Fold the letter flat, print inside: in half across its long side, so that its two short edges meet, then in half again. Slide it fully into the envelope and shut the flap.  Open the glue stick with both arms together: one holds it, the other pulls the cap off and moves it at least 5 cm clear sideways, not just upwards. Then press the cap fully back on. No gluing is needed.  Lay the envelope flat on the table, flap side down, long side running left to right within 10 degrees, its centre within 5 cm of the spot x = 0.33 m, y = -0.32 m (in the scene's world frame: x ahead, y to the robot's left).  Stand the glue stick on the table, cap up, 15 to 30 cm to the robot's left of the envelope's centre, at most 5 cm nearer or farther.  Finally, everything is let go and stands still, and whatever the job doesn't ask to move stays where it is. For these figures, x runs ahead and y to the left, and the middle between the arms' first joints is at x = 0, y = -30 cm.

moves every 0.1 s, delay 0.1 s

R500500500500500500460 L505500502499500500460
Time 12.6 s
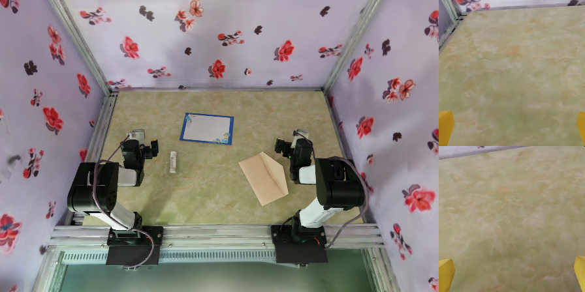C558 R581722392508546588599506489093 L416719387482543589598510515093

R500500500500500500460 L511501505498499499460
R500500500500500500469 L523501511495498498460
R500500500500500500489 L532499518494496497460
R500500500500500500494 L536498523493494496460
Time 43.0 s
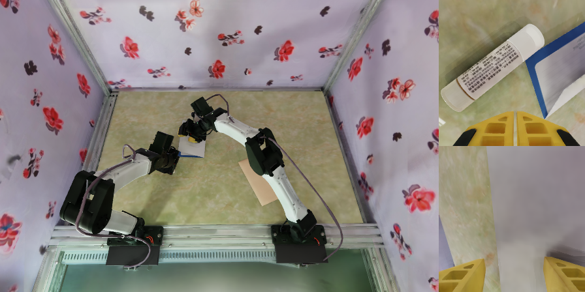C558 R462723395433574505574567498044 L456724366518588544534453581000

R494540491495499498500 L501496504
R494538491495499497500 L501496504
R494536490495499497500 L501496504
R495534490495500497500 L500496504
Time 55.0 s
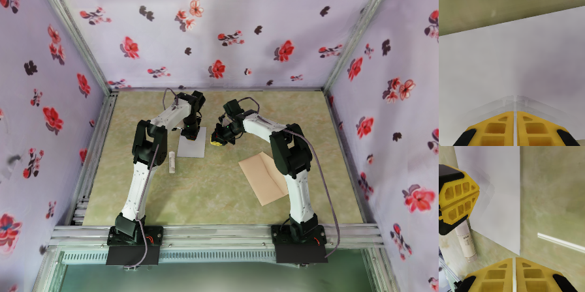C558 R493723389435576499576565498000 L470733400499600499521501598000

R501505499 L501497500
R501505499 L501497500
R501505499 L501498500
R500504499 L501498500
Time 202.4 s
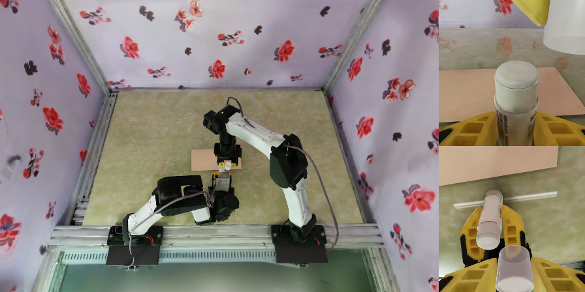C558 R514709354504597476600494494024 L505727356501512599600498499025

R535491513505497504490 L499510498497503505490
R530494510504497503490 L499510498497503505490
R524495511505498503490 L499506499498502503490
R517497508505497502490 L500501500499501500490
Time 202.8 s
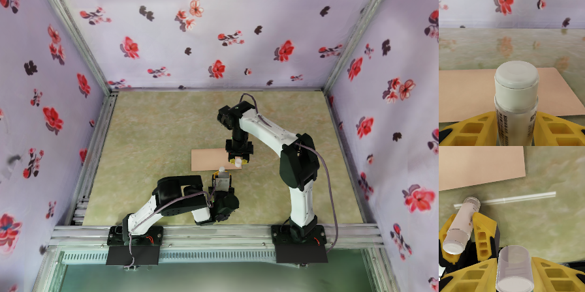C558 R522708357502597477600497494024 L505727356501512599600498499025

R499498503505497502490
R485498501505497502490
R473498499505498502490
R467499498505499501490
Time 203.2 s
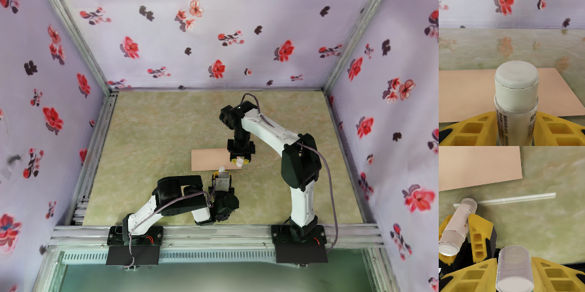C558 R520707356501598478600498497024 L505727356501512599600498499025

R469503499503500501490
R480506500
R485506502
R486504502
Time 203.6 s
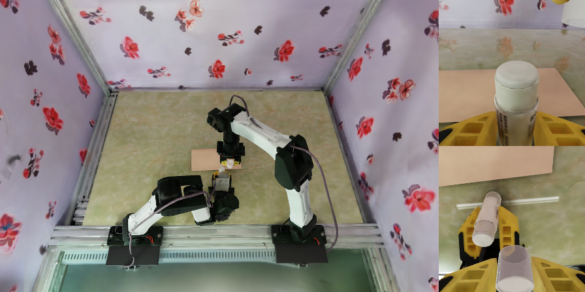C558 R512707355501598480600498498024 L505727356501512599600498499025

R485503500
R486503499
R488504500
R489504500
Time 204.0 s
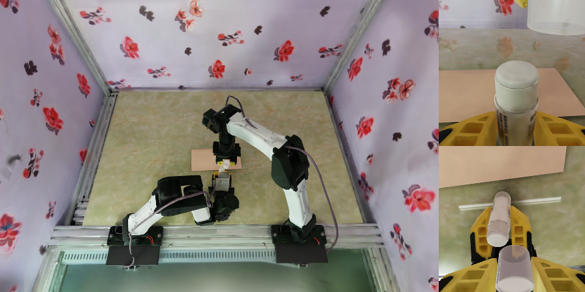C558 R508708354501598481600499497024 L505727356501512599600498499025

R490504500
R490504499
R492503500
R496503500
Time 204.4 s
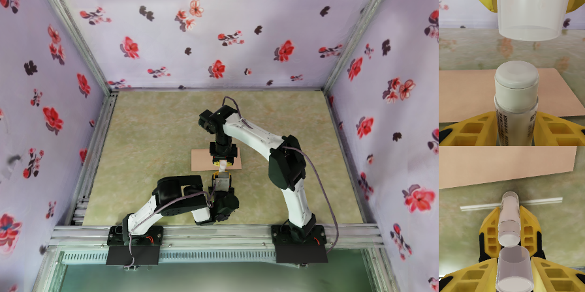C558 R505708354501598481600499497024 L505727356501512599600498499025

R498503501
R499503501
R499503501
R499503501
R499503501
R499502501
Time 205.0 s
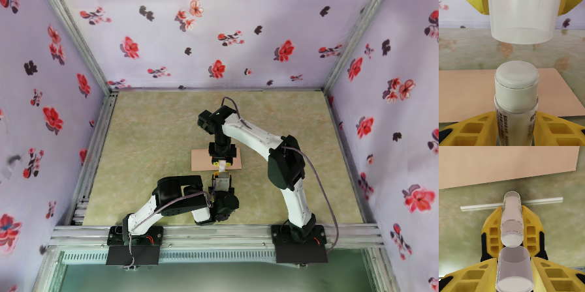C558 R505708354501598481600498497024 L505727356501512599600498499025

R498501501
R499501501
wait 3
R499501500
hold
R500504500
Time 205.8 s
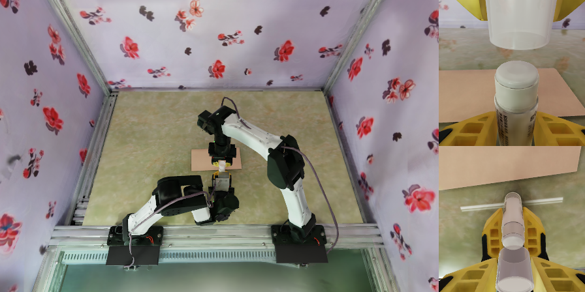C558 R505709354501598481600499497024 L505727356501512599600498499025

R500506499
R501510498
R502514498
R502517498
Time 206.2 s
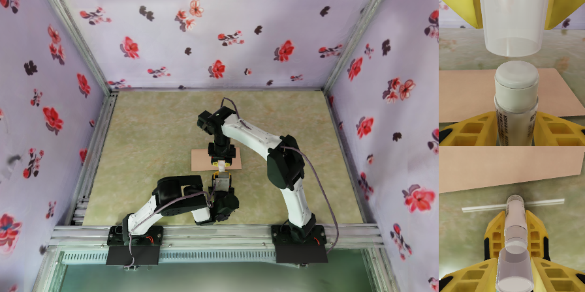C558 R505711354500598482600499497024 L505727356501512599600498499025

R502518499500500499490
R502524502500500497490
R504527503500500496490
R504523503500500496490
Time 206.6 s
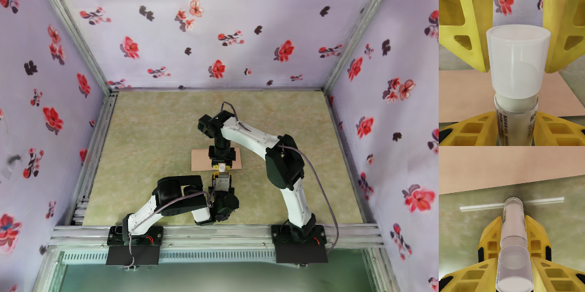C558 R505716354502598480600498497024 L505727356501512599600498499025

R505523503500500496490
R506528503499499494490
R507531503499499493490
R508534503499499493490
R508535503498499493490
R509538503498499492490
R509540504498499492490
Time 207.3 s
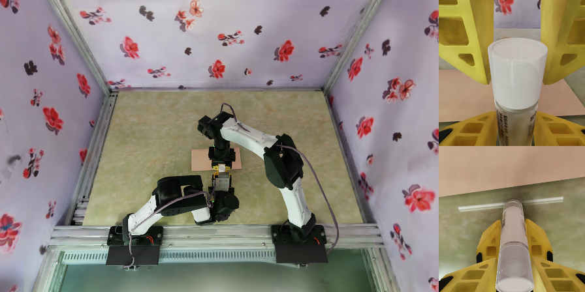C558 R505717354502598479600497497024 L505727356501512599600497499025

R510540504498499491490
R510541504498499491490
R510541503498499491490
R510541503498499491490
R510541503498499491490
R510541503498499491490
R510541503498499491490
R510541503498499491490
R510541503498499491490
R510541503498499491490
R509534503499499492490
R507528502499499494490
R505516501500499496490
R503504500501500499490
R502498500501500500490
R500492500502500501490
R500493500
R500493500
R500493500
R500493500
R500493500
R500493500
R501493500
R501493500
R501491500
R501489500
R500485500
R500482500
R500481500
R500478500
R500475500
R500473500
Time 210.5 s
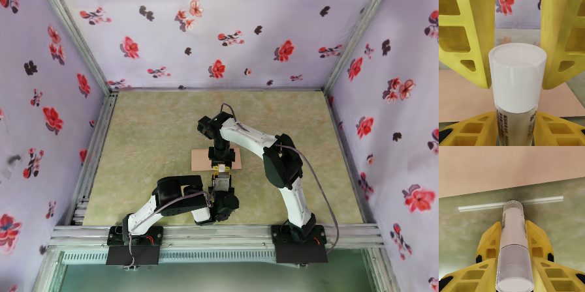C558 R505717354502598479600497496024 L505726356501512599600496499025

R500472500 L500502500
R501471500502500502490 L500504499499501503490
R500473500502500502490 L500505499499501503490
R500474500502500503490 L499506500499501504490
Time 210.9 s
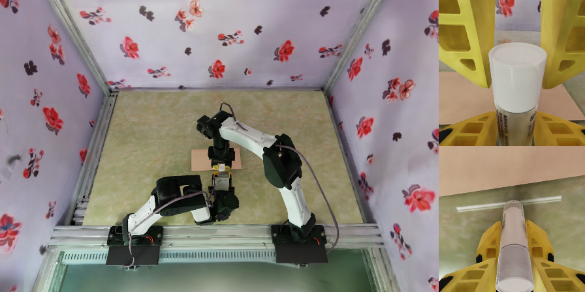C558 R505715354503598480600496496024 L505725356501511599600495500025

R500475500502500503490 L499506499498502504490
R501475500502500503490 L500507499498502504490
R500475500502500503490 L500507499498502504490
R500475500502500503490 L500507499498502504490
R500476500502500503490 L499508499498502504490
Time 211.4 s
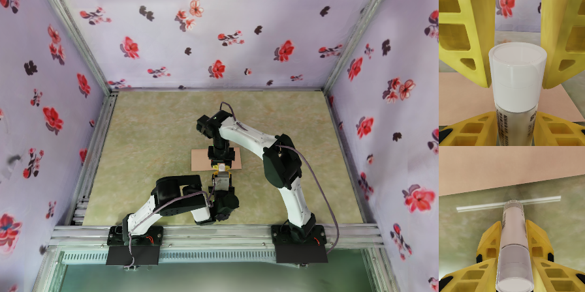C558 R505714354504598480600495496024 L505724356501511599600494500025

R500480500502499503490 L499510499498502505490
R501490501502499502490 L500505500
R505508497
R506519496496500495490
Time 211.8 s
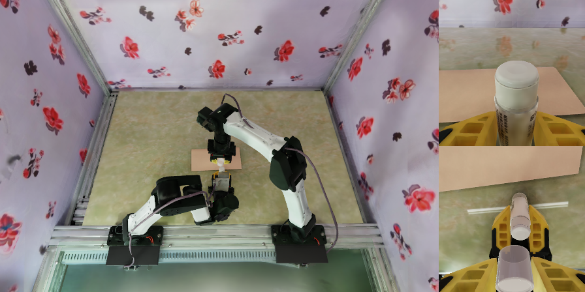C558 R503704355497599485600503496024 L505727356502513599600498498025

R505519497496500495490
R504517498496500496490
R501513500498500497490
R500511500
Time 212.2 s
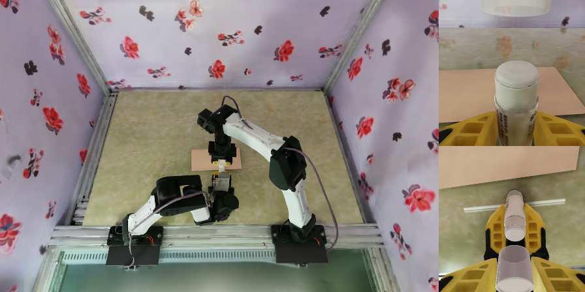C558 R505707354500598482600499496024 L505727356502513599600498498025

R499507501
R499502502
R499500502
R499500502
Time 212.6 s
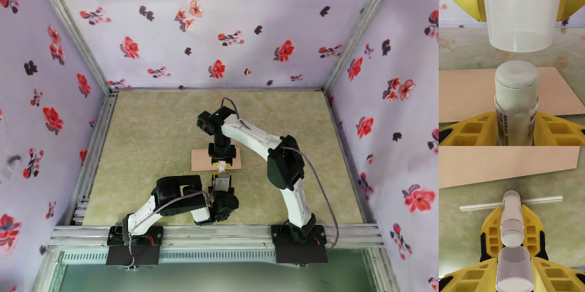C558 R505709353502598481600498496024 L505727356502513599600498498025

R499500502
R498500502
R498500502
hold
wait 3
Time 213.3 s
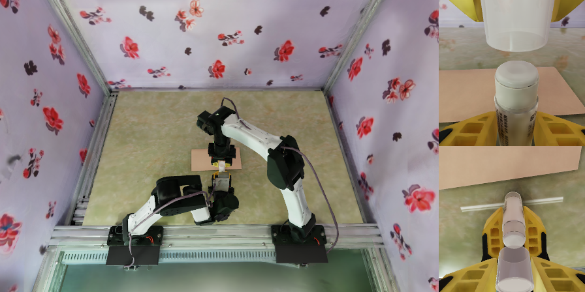C558 R504709354501598481600498496024 L505727356502513599600498498025

R500500500
R500501500
R500504500
R500506500
R501510499
R500512500
R501516500
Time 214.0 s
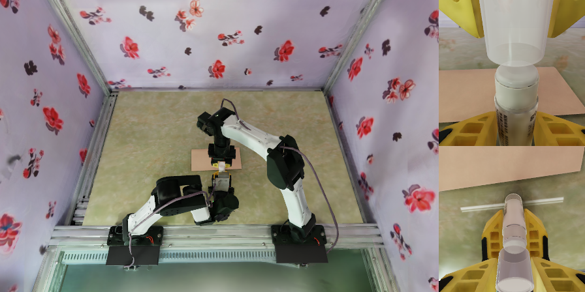C558 R505712353501598481600498496024 L505727356502513599600498498025

R500517502500499500490
R502523502499499498490
R504525502498499496490
R503523501498499496490
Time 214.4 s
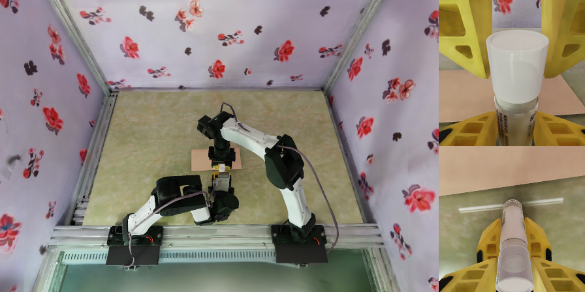C558 R505716354502598481600497497024 L505727356502513599600498498025

R504526501498499495490
R505531502498499494490
R506535502498499493490
R507537501498499493490
R508539501497499492490
R508539502498499492490
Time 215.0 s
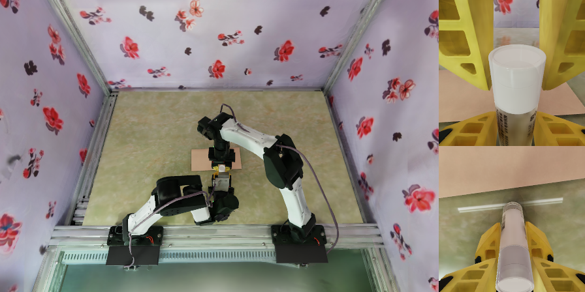C558 R505717354502598480600497497024 L505727356502513599600498498025

R509541502497499491490
R510544502497499490490
R510545502497499490490
R510545502497499490490
R510545502497499490490
R510545502497499490490
R510545502497499490490
R510545502497499490490
R510545502497499490490
R510545502497499490490
R510545502497499490490
R509540502497499491490
R508536501498499492490
R506527500498499494490
R504518500499499496490
R502509499500500498490
R501500498500500499490
R499496499501500501490
R499492499
R499493499
R500493500
R500493500
R500493500
R500493500
R500493500
R500493500
R500493500
R500491500
R500489500
R500485500
R500481500
R500480500
R500478500
R500476500
R500473500
